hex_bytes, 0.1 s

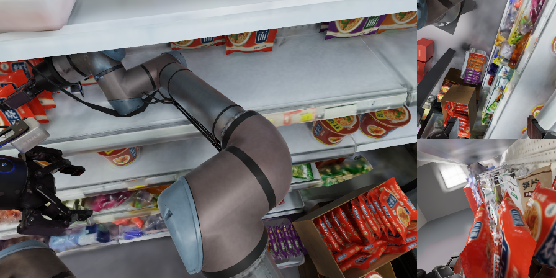R -520 423 412, -92 32 -23, -12 32 94, 81. L -245 409 155, 45 87 20, -40 0 92, 87. Camera 511, -3 84 55, 100 4 0

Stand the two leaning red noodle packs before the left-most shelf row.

7DF8007A2800800800140800800800800800800000
